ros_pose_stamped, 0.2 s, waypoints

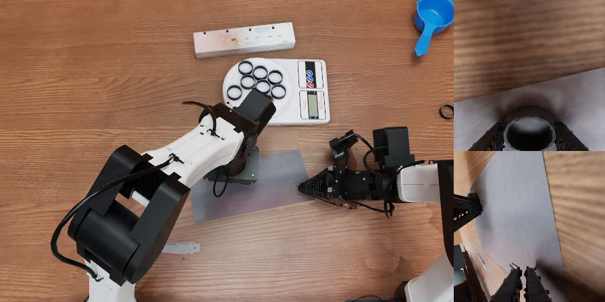R 251 -97 15, 12 84 -53, -8 -52 -85, 0. L 280 44 18, -1 -1 -100, -10 -99 1, 31. Camera 21 46 901, 33 1 -94, -2 -100 -1
right_pose: {position: {x: 0.2511, y: -0.0972, z: 0.0146}, orientation: {x: -0.872, y: 0.064, z: -0.032, w: 0.483}}
right_gripper: {position: 0.0000}
left_pose: {position: {x: 0.2801, y: 0.0436, z: 0.0179}, orientation: {x: 0.999, y: -0.053, z: -0.002, w: 0.003}}
left_gripper: {position: 0.0305}

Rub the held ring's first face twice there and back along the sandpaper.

right_pose: {position: {x: 0.2438, y: -0.1146, z: -0.0085}, orientation: {x: -0.892, y: 0.082, z: -0.028, w: 0.444}}
left_pose: {position: {x: 0.2788, y: 0.0841, z: 0.0157}, orientation: {x: 0.998, y: -0.053, z: -0.008, w: -0.027}}
left_gripper: {position: 0.0000}
